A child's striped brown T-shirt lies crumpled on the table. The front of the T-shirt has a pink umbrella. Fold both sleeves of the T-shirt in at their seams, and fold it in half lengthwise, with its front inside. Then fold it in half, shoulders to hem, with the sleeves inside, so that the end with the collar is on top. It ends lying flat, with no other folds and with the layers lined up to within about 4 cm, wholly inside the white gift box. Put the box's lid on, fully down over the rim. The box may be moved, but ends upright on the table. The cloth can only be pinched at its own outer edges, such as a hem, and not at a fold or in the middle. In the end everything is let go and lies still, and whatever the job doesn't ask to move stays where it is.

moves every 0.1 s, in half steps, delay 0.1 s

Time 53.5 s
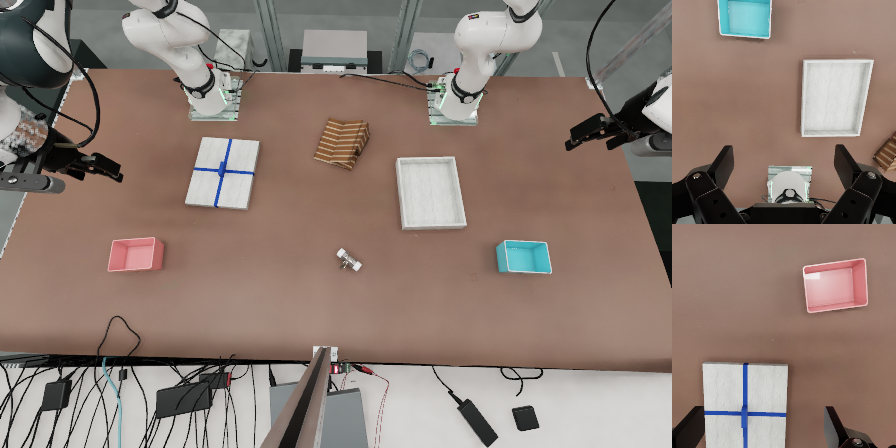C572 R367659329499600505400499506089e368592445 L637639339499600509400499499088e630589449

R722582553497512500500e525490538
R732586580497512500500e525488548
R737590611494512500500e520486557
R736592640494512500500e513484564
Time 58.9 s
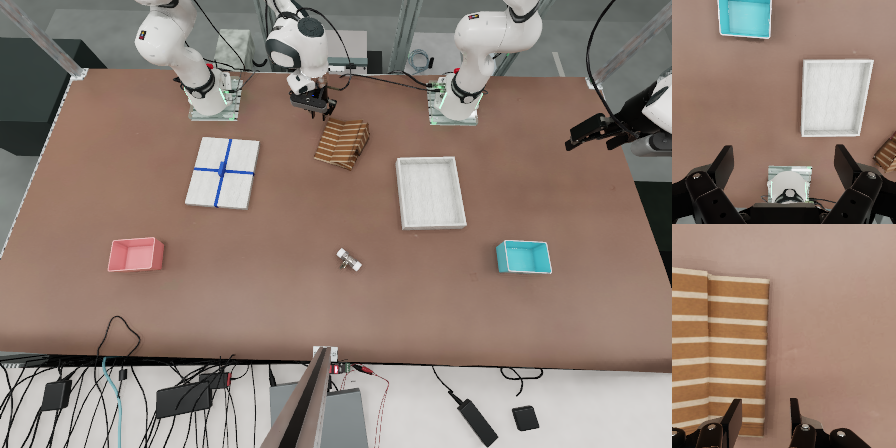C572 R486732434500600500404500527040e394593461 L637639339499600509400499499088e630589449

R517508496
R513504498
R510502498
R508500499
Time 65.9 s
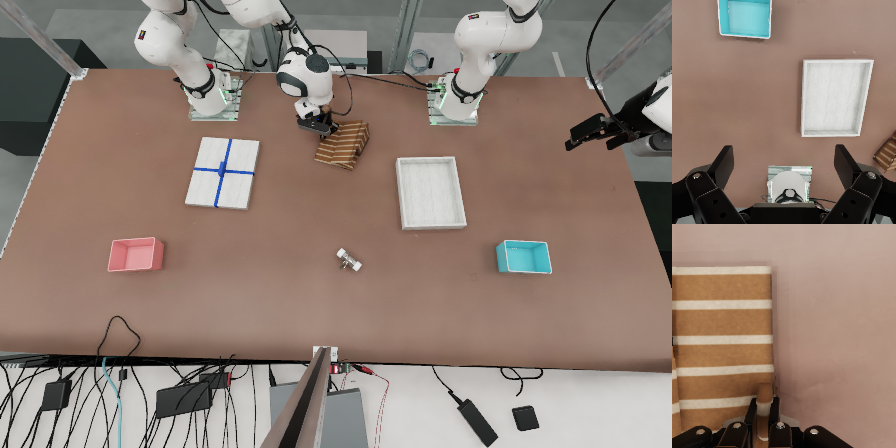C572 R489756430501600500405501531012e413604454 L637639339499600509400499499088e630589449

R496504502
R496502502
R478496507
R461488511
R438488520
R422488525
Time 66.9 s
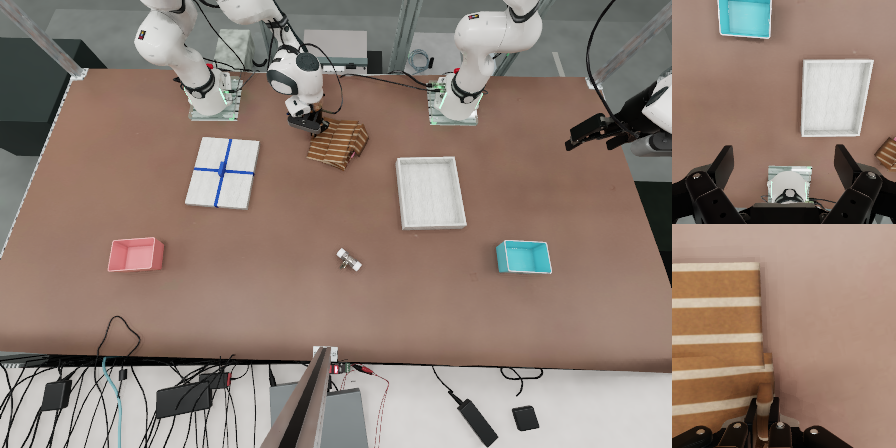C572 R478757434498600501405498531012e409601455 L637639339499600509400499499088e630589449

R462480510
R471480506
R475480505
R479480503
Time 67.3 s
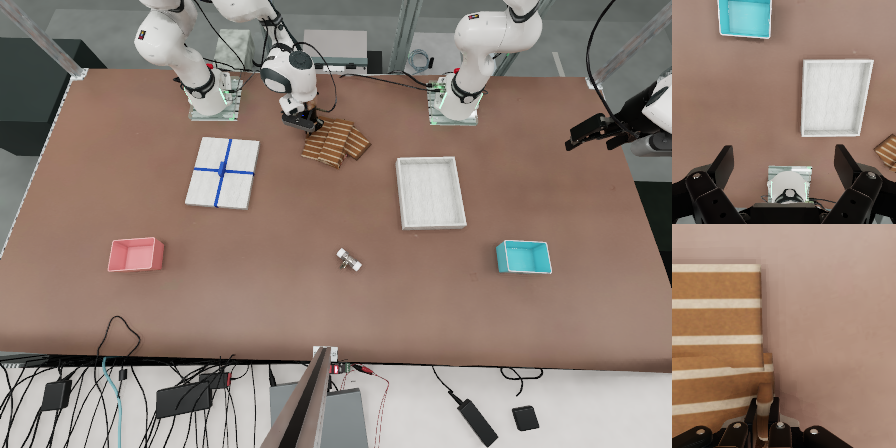C572 R473757435498600501405498531012e406600456 L637639339499600509400499499088e630589449

R479478503
R479478503
R480478501
R486478501
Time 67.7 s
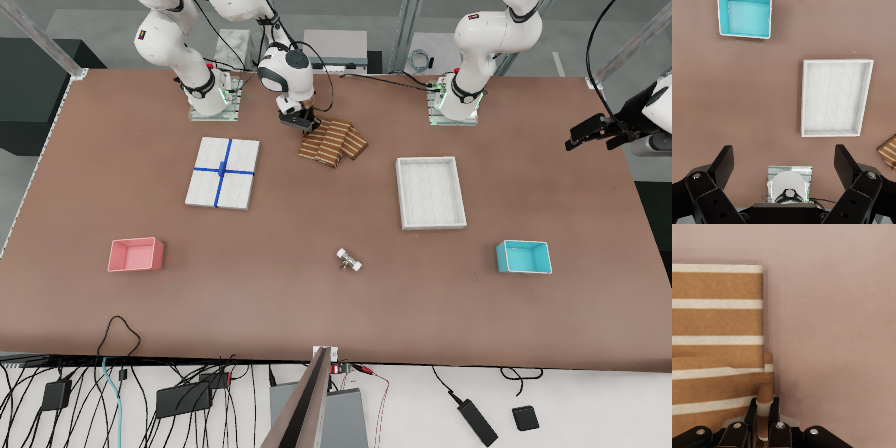C572 R470757436498600501405497531012e405599457 L637639339499600509400499499088e630589449

R491478498
R497478497
R498478496
R501478496
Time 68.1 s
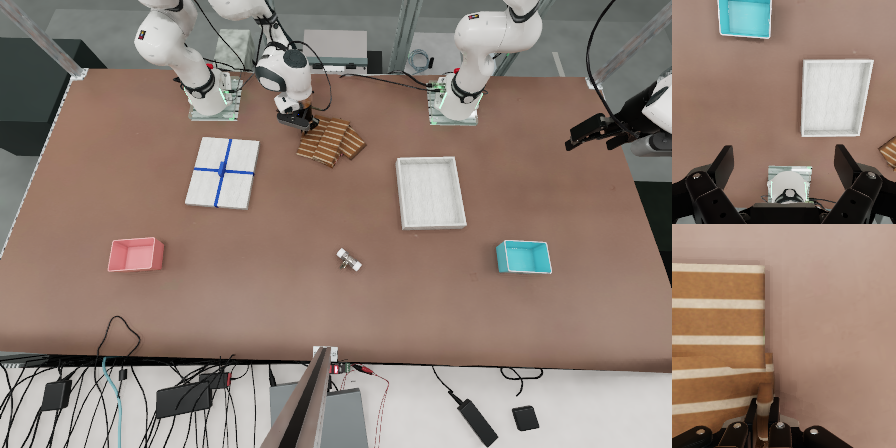C572 R469757437498600501405497531012e404598457 L637639339499600509400499499088e630589449

R501478496
R501480496
R503480497
R504482498
R506488500
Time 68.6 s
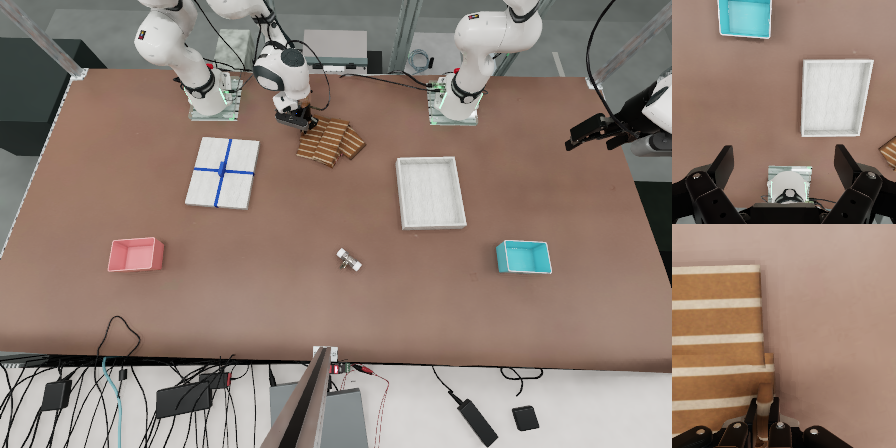C572 R468756436499600500405499531012e403598457 L637639339499600509400499499088e630589449

R504494501
hold
hold
R500504500
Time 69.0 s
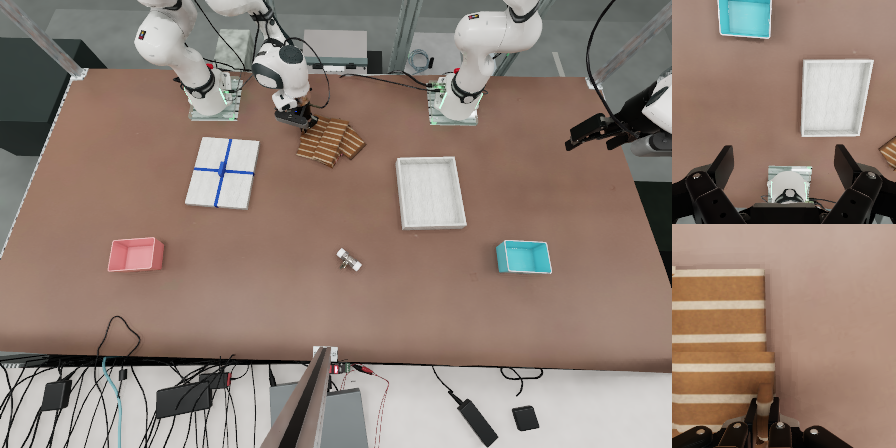C572 R469754436500600500405500531012e401597458 L637639339499600509400499499088e630589449

R501504498
R500504497
R501504498
R501504498
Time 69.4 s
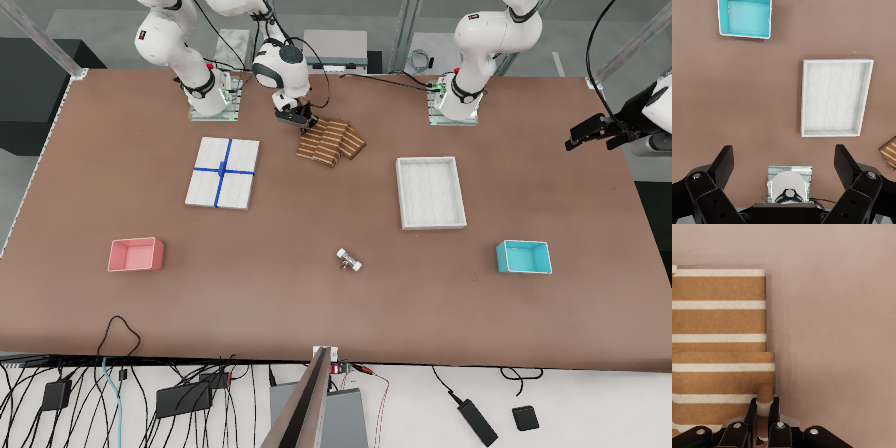C572 R469754436500600500405500531012e401597458 L637639339499600509400499499088e630589449

R501504498
R500504500
R500504500
R502504501502500501529 L492508509500508500460
R502504501502500501529 L484518518499518502460
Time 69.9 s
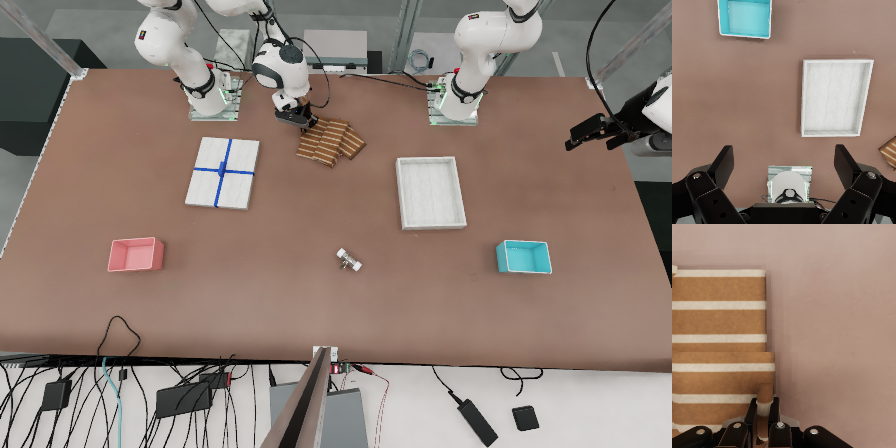C572 R469754436500600500405500530012e401597458 L637639339499600509400499499088e630589449

R503504500502500501529 L470534535497534503460
R503504500500500500518 L458544551496546505467
R503502500500500500505 L449550567495552506482
R504500498 L445552579495556506492
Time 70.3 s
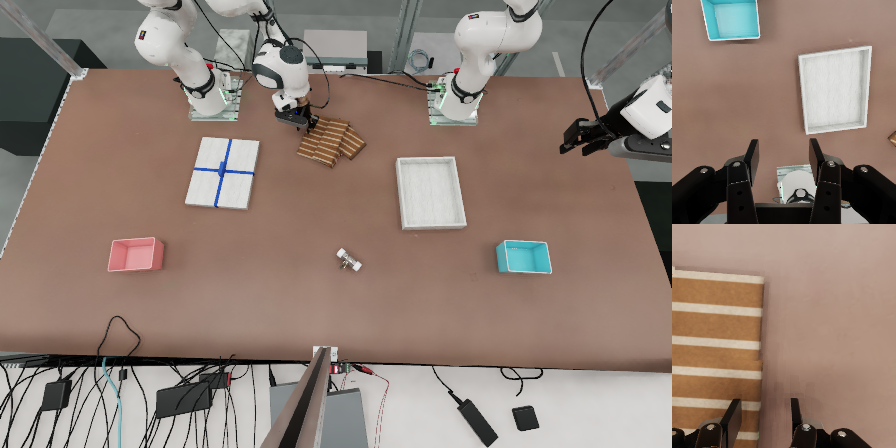C572 R468755436499600500405500530041e401597458 L634644341499599510401497514044e629589452

R504474498 L445552585493558508500
R504450498 L445554585492558506500
R509422502 L451550577492552506500
R512396505 L455544570492546506500
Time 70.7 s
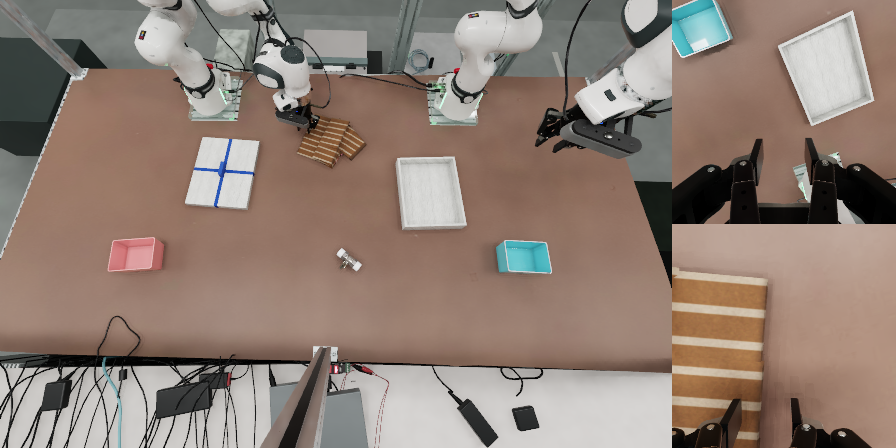C572 R469753436499600500405499530041e400596458 L626652350499599510409495541040e629588462

R513380509 L460540564493542508500
R532390518500500497530 L462536559493540508500
R550408528500500497530 L463534555493540508500
R568426535500502497528 L460534552493538508500
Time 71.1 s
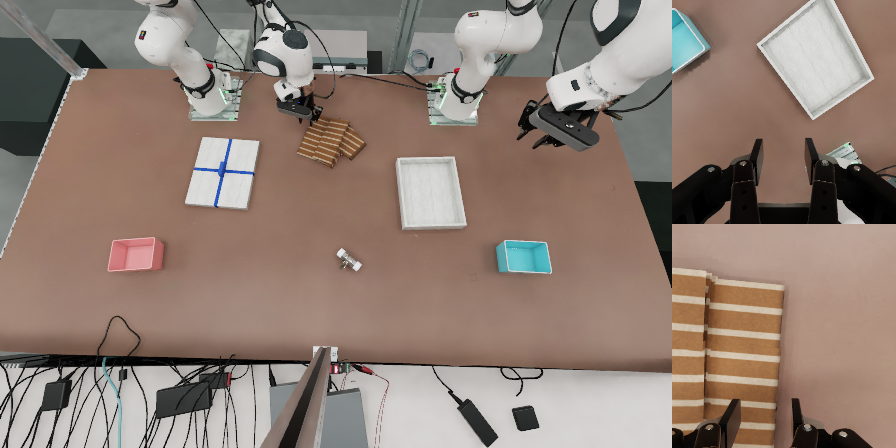C572 R473740436499600500404499530049e392593461 L621658357499600509420494559040e630588470

R556454530501502498515 L468524543493528508500
R564468530 L466524545493528508500
R571478528 L465524544493532508500
R586484532 L461528548493536508500
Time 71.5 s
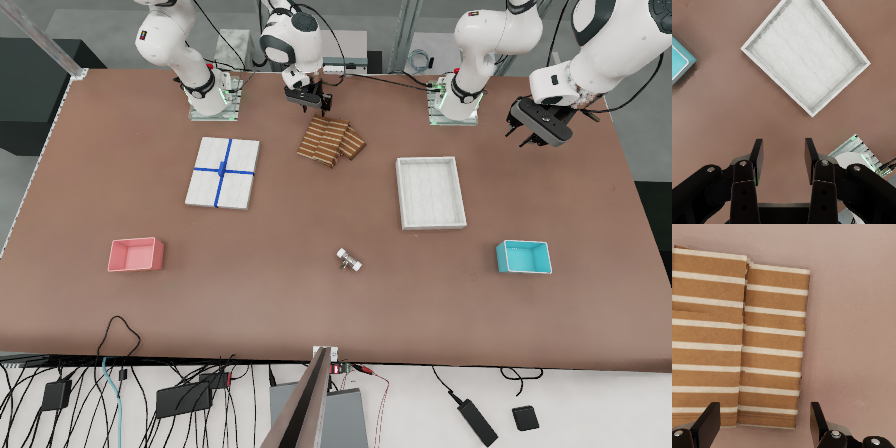C572 R482731439500600499404500529071e391592463 L617663362499600509430493571040e631589475

R576492529 L466522542493528508500
R580494530 L463524545495530509500
R583492530 L461526548495534509500
R589488529 L458528551495536509500
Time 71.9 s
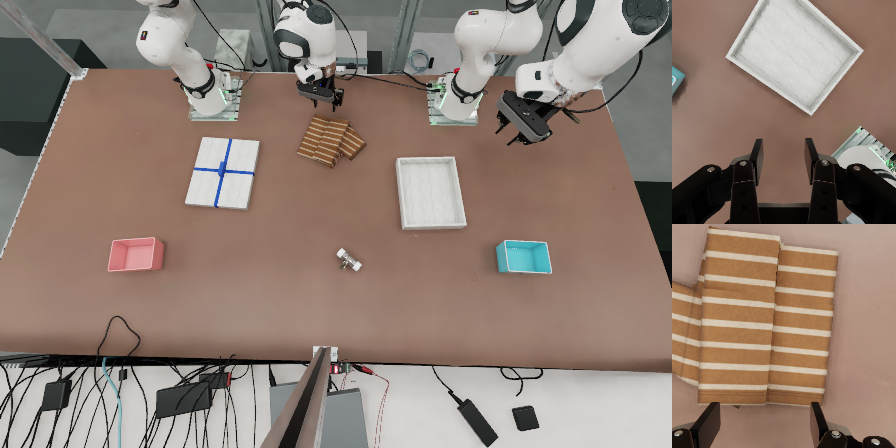C572 R493729443501600500404501529071e397594462 L614667366499600508442493581040e632589479

R583488530 L452536559494542510500
R576490526 L445542566492548512500
R551496518 L443548572492554512500
R529498512 L442550576492556512500
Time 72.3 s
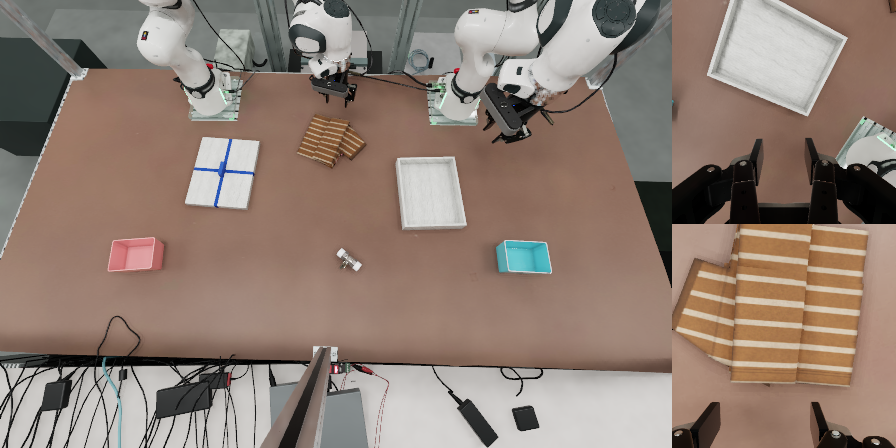C572 R504727446500600500404500529071e403597462 L608673372499600508460492591040e634590483

R513500506 L440552578492558512500
R506498505 L442552576492558512500
R503496505 L442550576492558512500
R503496505 L442550576492558512500
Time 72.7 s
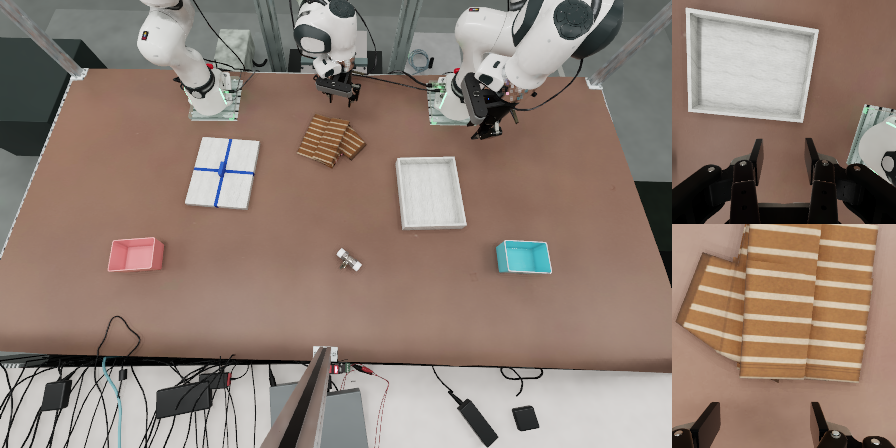C572 R506727446500600500404500529071e405598462 L600681381498600508489492599040e638592489

R503496505 L443550575494556513500
R503498505 L441550574494556513500
R502500504 L441550574494558513500
L441550574494558513500
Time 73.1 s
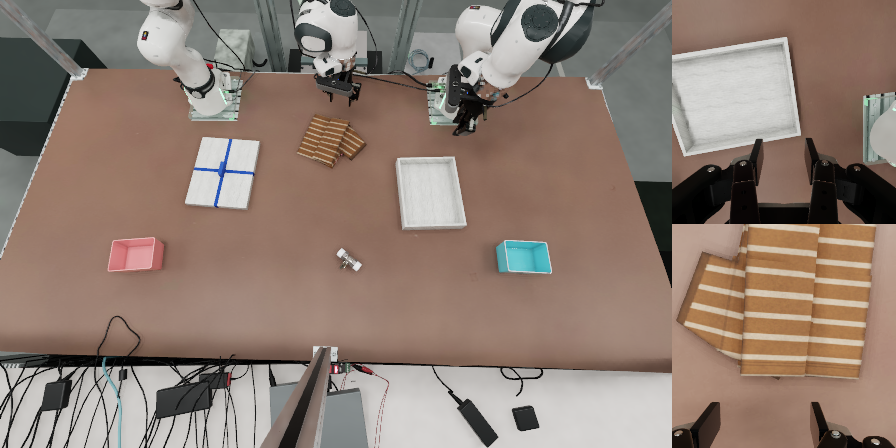C572 R507727447500600500405500530071e405598462 L593690390497600508517493598040e643594492

L444548573494556513500
L449542567494550513500
L459532557495540512500
L465524549495534512500
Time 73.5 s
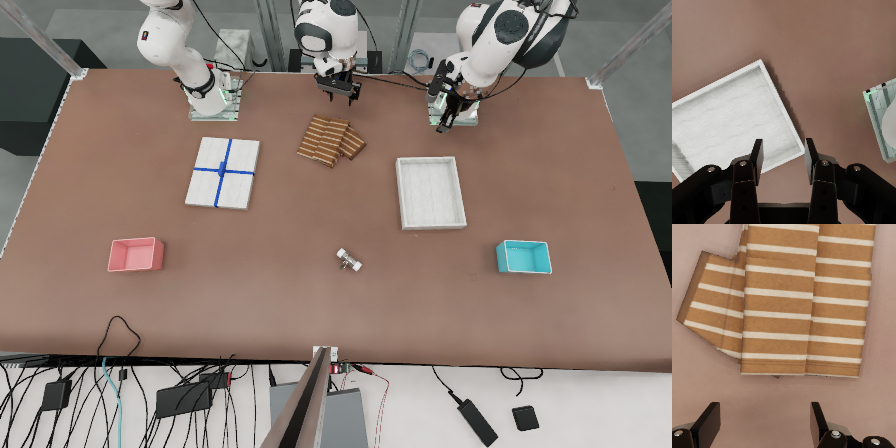C572 R507727447500600501405500530071e405598462 L585698399496600508543494590040e647595492

L469518542495530512500
L470514538496526510500
L473512535495522509500
L477508530495518509500
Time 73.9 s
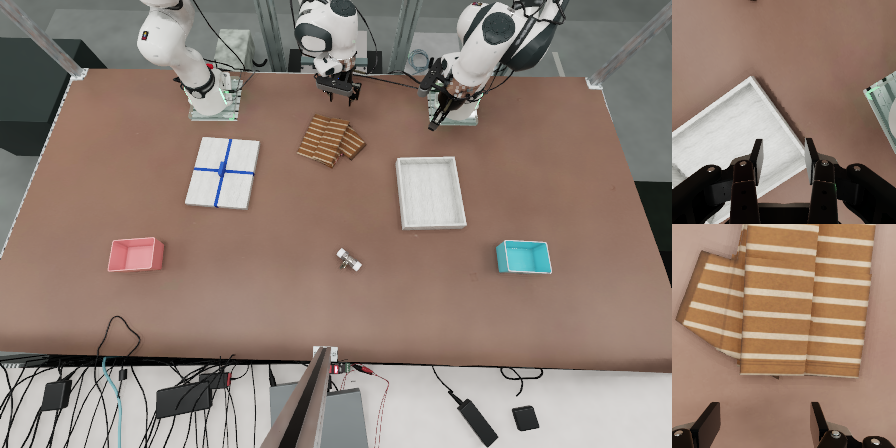C572 R507727447500600501405500530071e405598462 L582702403496600508556496583040e649595492

L481504525498514509500
L483502525498514509500
L483502525498514509500
L481504525496514510500
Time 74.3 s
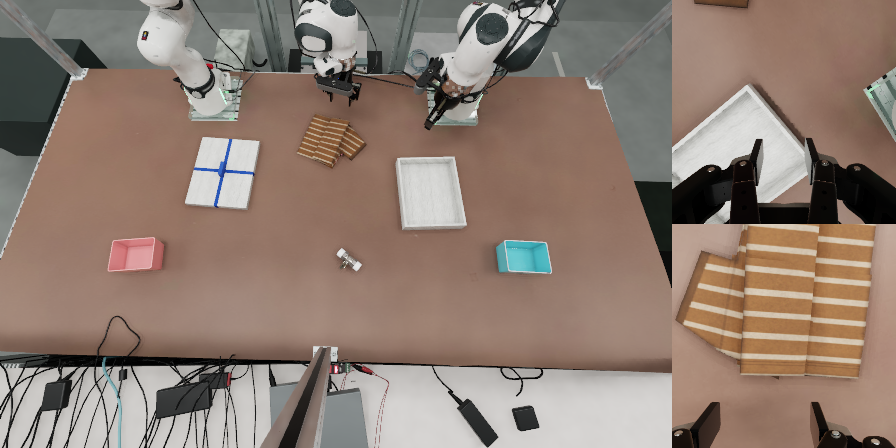C572 R507727447500600500405500530071e405598462 L580704405496600508562496579040e650595491

L481504525498512509500
L483502522498508509500
L487498518498504509500
L488494516498504509500
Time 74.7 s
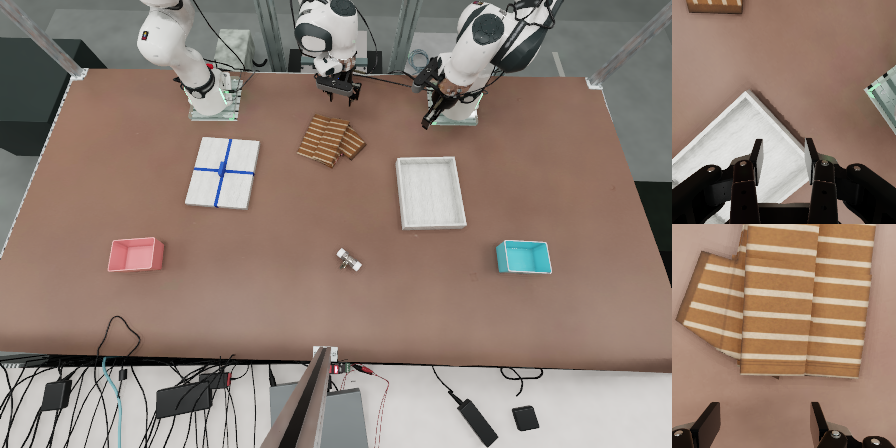C572 R507727447500600500405500530071e405598462 L579705407496600508565497576040e651595491

L490494515498502509500
L490494515498502509500
L490494515498502509500
L494494513498502506500
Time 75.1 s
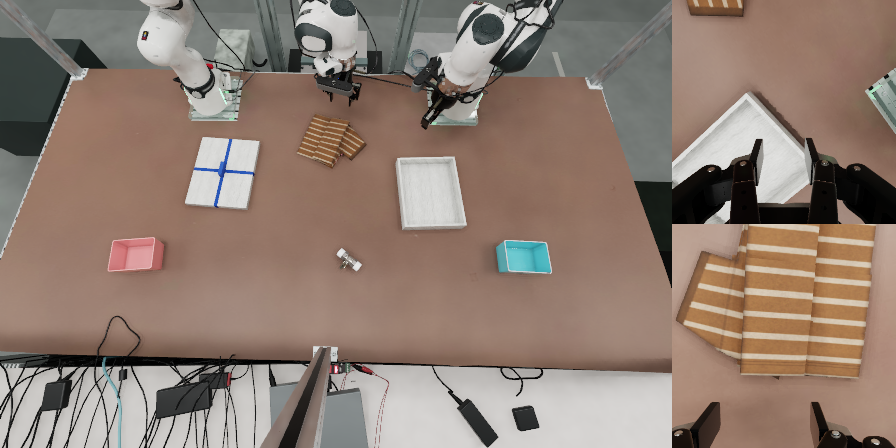C572 R507727447500600500405500530071e405598462 L578705407495600508565498576040e651596491

L496494510
L499496507
hold
hold
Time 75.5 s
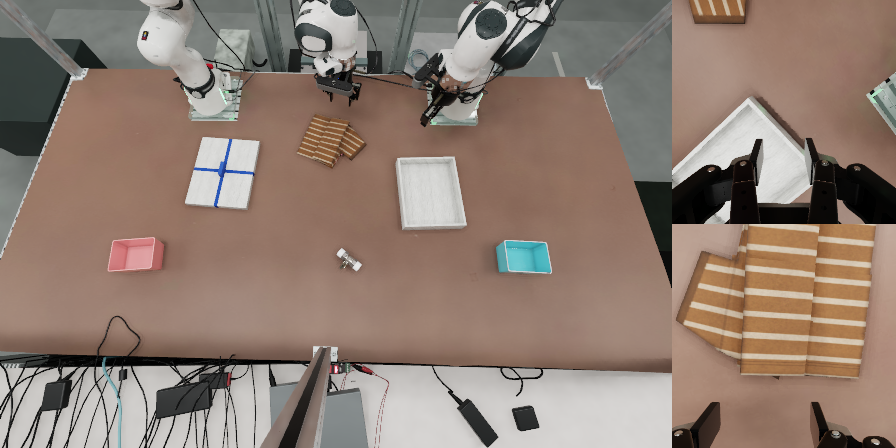C572 R507727447500600500405500530071e405598462 L578704409492599507566500575040e654597493

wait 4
L500502497
L500502497
L500502497
L500502497
R478490489497494500500 L480514504503502500500
R456480478496486499500 L461526511
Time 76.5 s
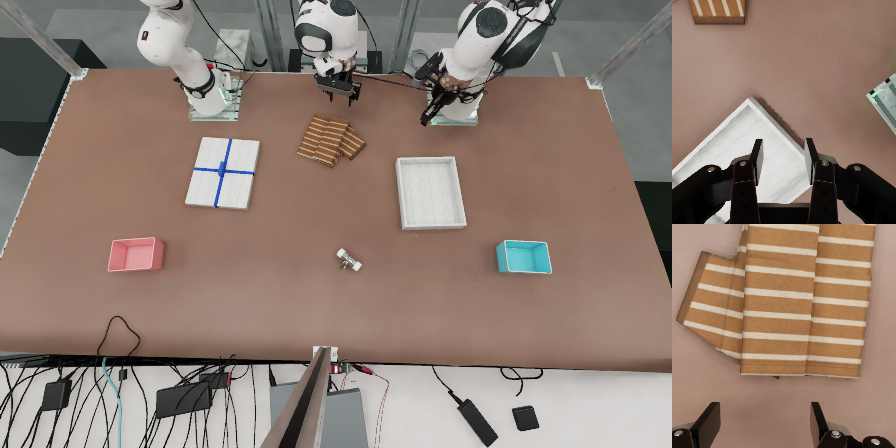C572 R507727447500600500405500530071e405598462 L578704409492599506566501575040e654597494

R434468466496480499500 L440540520504504501500
R411456459497472497500 L429552523
R396448458495470496500 L424560527504504501500
R410454467498474496500 L442548518
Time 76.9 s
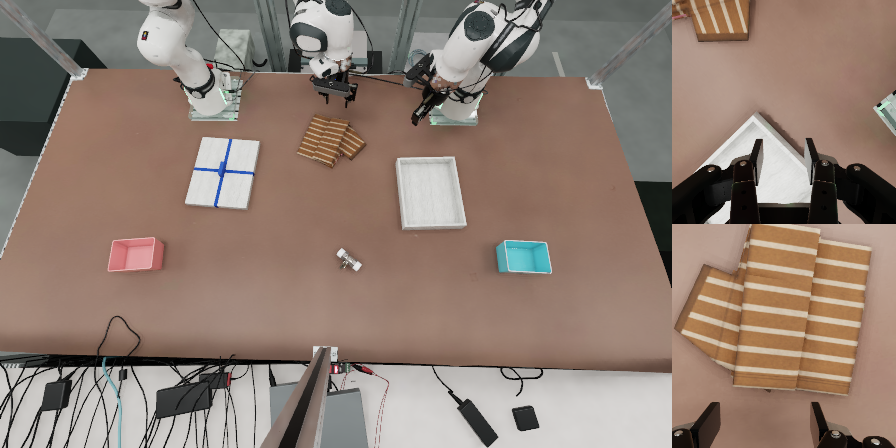C572 R502725443499600498403500523071e401596462 L570708412490599508568501573040e651595489

R408454468497474495500 L443548520
R406456468497472495500 L439546518504500498500
R400456463495468496500 L428548522504500501500
R414464468495474496500 L437540517
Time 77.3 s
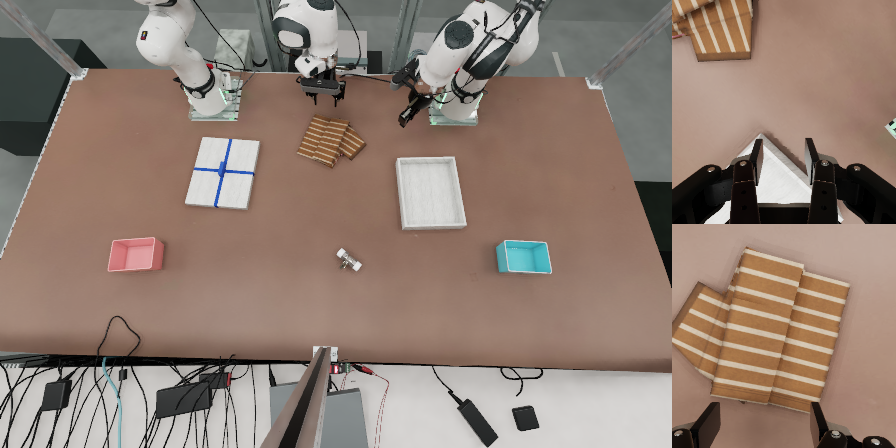C572 R491719438501600496401501512071e390592464 L562715416489599509570501572040e646592482

R411462468495474496500 L435542517506500500500
R407460467495472496500 L430544516506500500500
R400458463495468496500 L422548520504502501500
R413462469497474495500 L433542516
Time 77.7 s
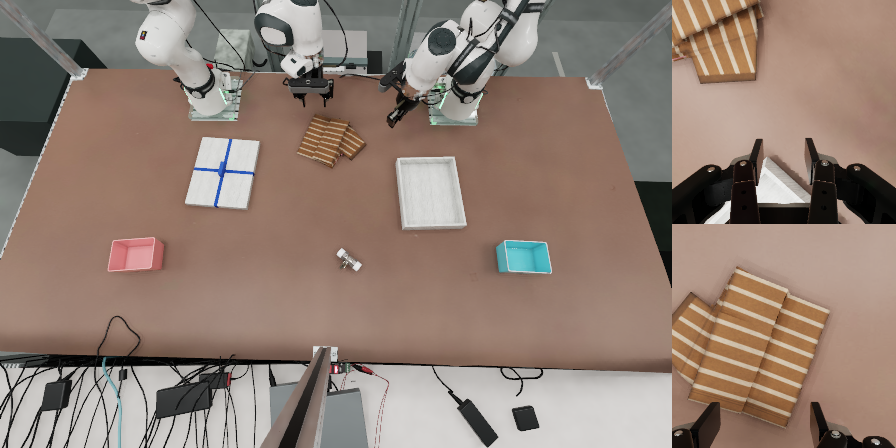C572 R481715432502600494400502500071e380589465 L553720419488599511571501570040e638589475

R408460468497474495500 L432546517
R404458470495472496500 L429548518504500501500
R397458466495468496500 L421550521
R409464474497472497500 L435544517504500501500
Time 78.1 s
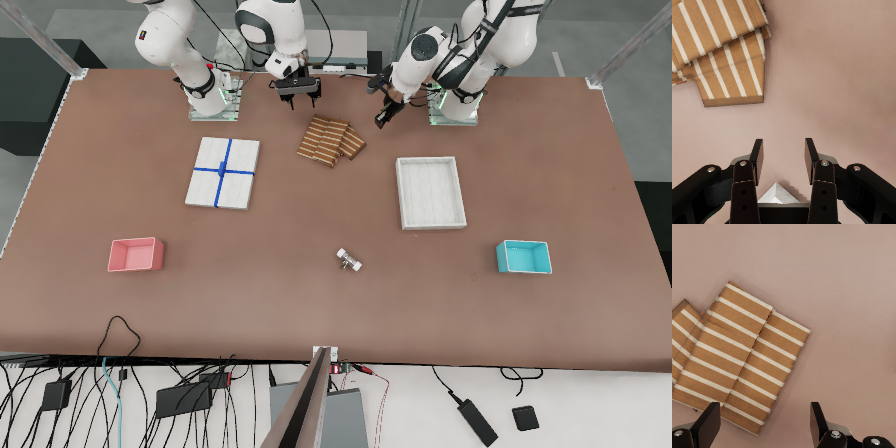C572 R472710427504600492401504489071e369588467 L544726423487598512572501569040e629588468

R406462474497472497500 L435544517504502501500
R405460473496472499500 L434544514
R399458470494468498500 L430546516504504501500
R412464476497474497500 L441538513
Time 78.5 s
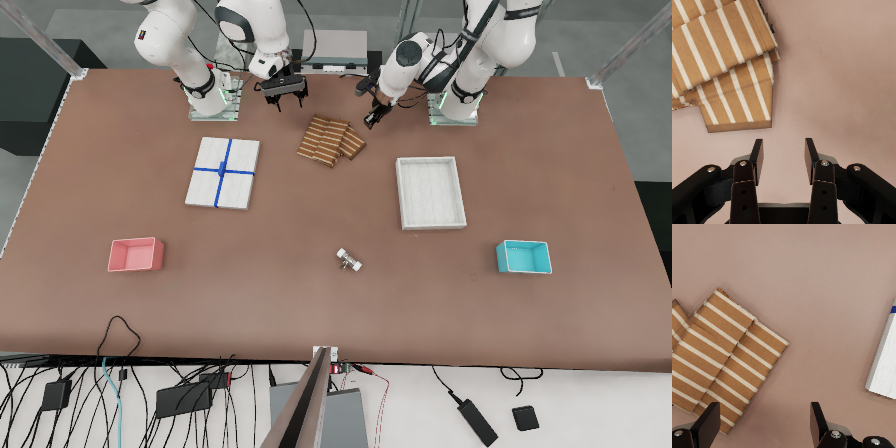C572 R461705421506599491403504477071e357589470 L535732426487598514573500569040e619589462

R411462478497472497500 L450534509
R406462477495472496500 L459528504
R400460471495468496500 L463524503
R415466479495474496500 L472518502
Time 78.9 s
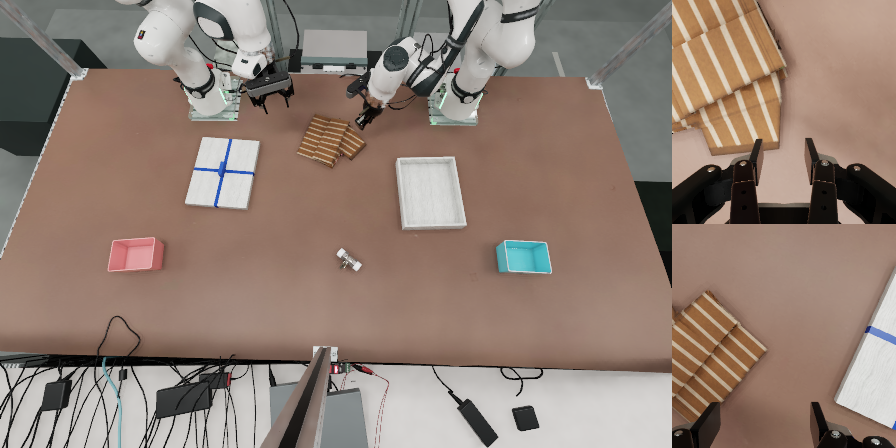C572 R451700416507599489406503466071e346591473 L529736429487598515574499568040e612590458

R412464479497472495500 L479512500
R411464481495470496500 L486508498
R405462475495468496500 L490504496
R419468483495474496500 L493504496
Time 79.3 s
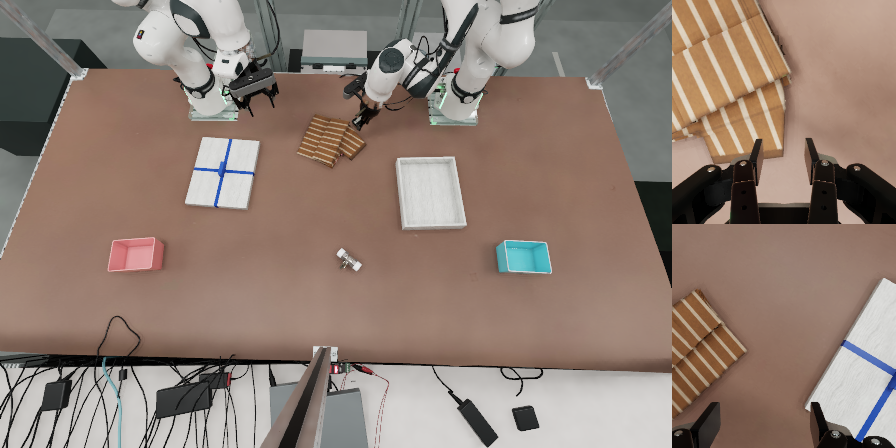C572 R441695410509599488411503455071e335595476 L527738429487598516574499567040e609591457

R417468483497472495500 L493504496
R414466483495470496500 L494504498
R408464478495466496500 L496504499
R422470486497472495500 L497504497
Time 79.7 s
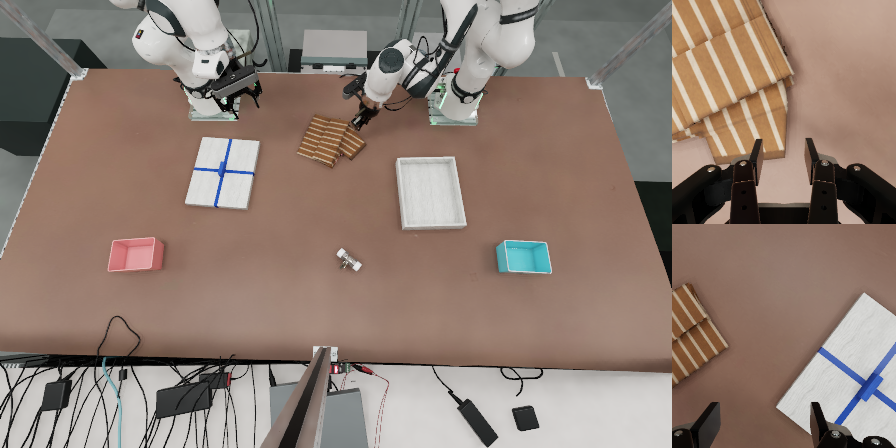C572 R430690405511599488416503445071e326600480 L526738429487598515574499567040e609591457

R422468486495472493500
R421466484494470495500
R414464480494468495500
R428468488494472495500
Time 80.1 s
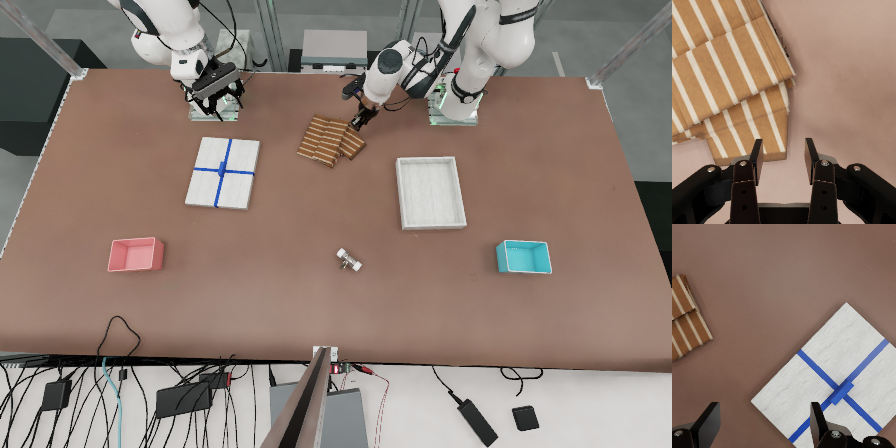C572 R420686400514598487423502436071e319605484 L525739429487598515574499567040e608591456

R427464487495472493500
R425460483494470495500
R416456477494466495500
R431462482494472495500e454556526
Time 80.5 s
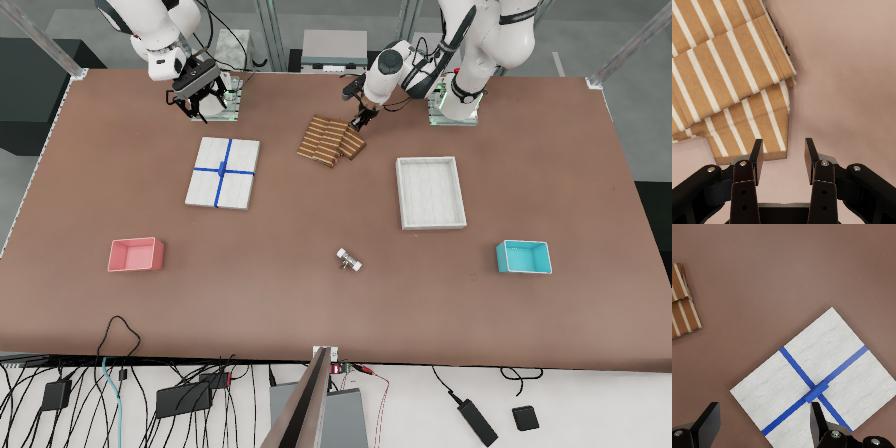C572 R410682395516598487431502428071e313611487 L525739429487598515574499568040e608591456

R434462485494472495500
R441466488494474495500
R446468492495474496500
R453470493495476496500
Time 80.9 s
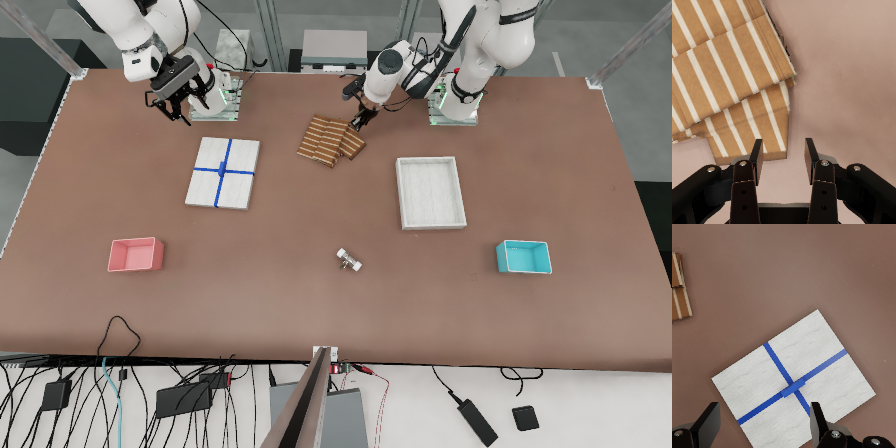C572 R400677390518597487438501421071e308616489 L525739429487598515574499568040e608591456

R459474496495478496500
R469480502495482496500
R473482506495482496500
R478484507497484497500
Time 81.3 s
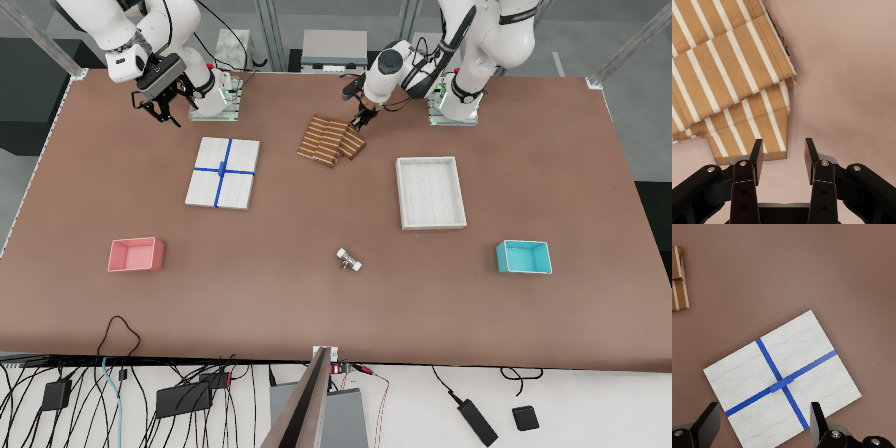C572 R395675387520597487443501418071e306618489 L525739429487598515574499568040e608591456

R478484507497484497500
R476484506497484497500
R476484506495484496500
R478484507495484496500
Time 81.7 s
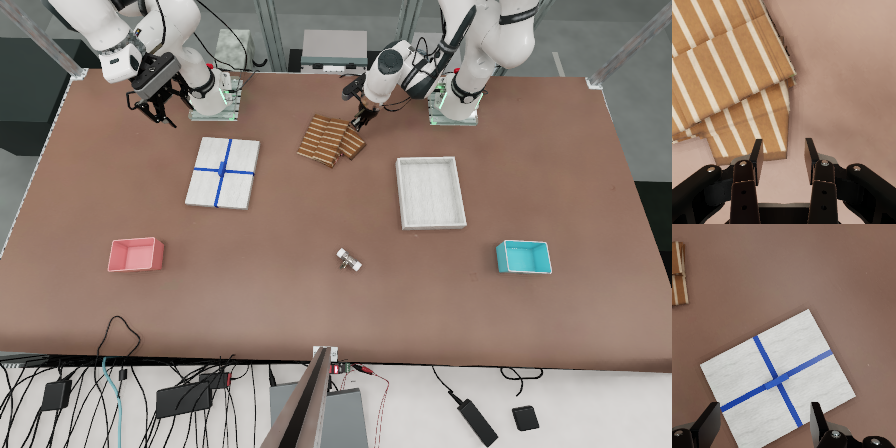C572 R392674386520597488446500416071e306619489 L525739429487598515574499568040e608591456

R482484511497486495500
R488486514498488496500
R493488515498490496500
R494490516497490497500
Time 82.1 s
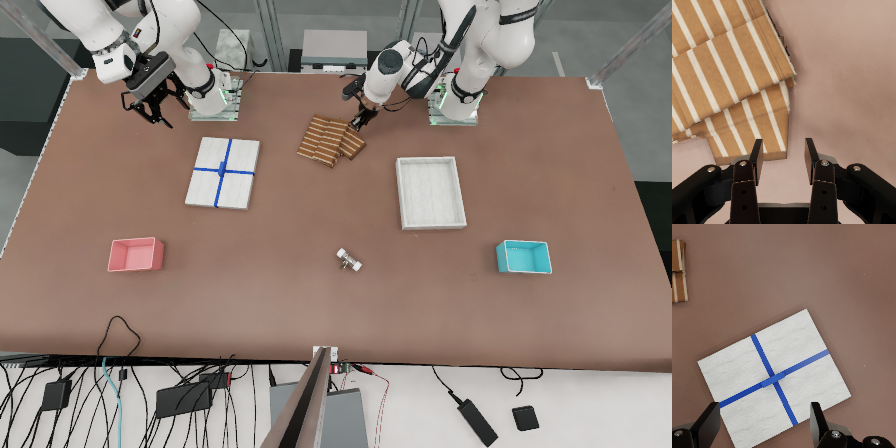C572 R390673385521597488447501415071e305620489 L525739429487598515574499568040e608591456

R496492517497490497500
R496492517497490497500
R497492516497492497500
R499494513497494497500
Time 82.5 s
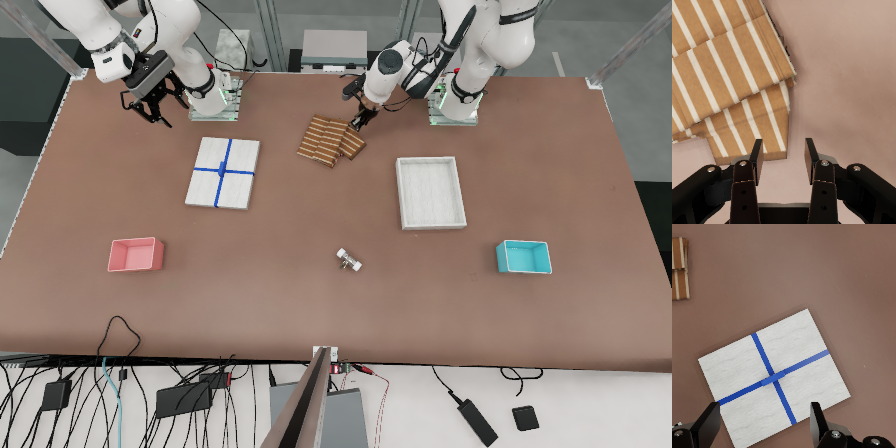C572 R390672386521597488450500414071e305621490 L525739429487598515574499568040e608591456

R501496511
R503502508
R503504505
R502506501
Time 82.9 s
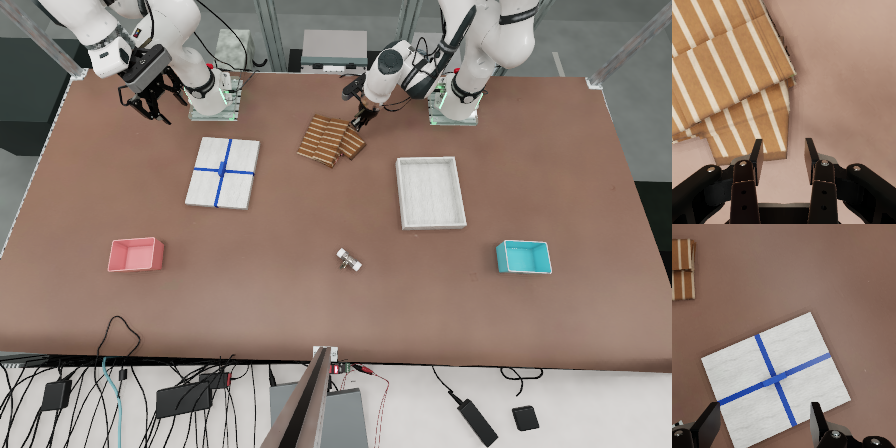C572 R390671387523596487452500412071e303623491 L525739429487598515574499568040e608591456

hold
R500502497
R500500494
R501500496
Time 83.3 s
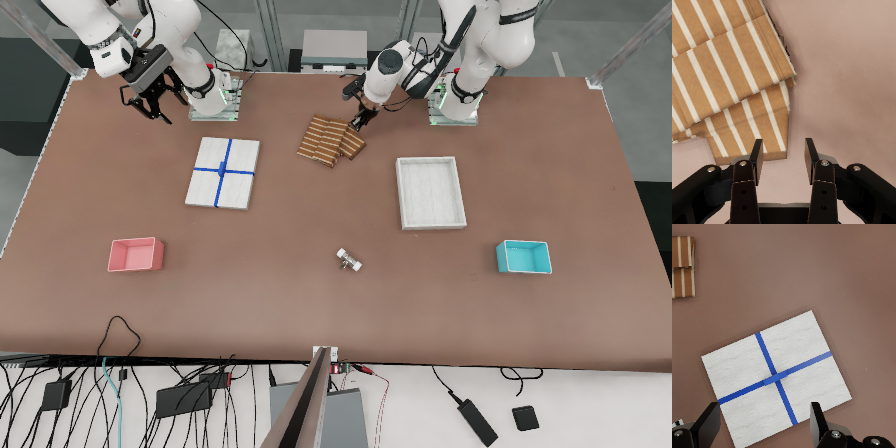C572 R390672388523597487452500412071e303623491 L525739429487598515574499568040e608591456

R502500494
R502500494
R502500494
R501500496
R501500496
hold
L502504501505502507500
L500512503511502512500
L500526503520500520500
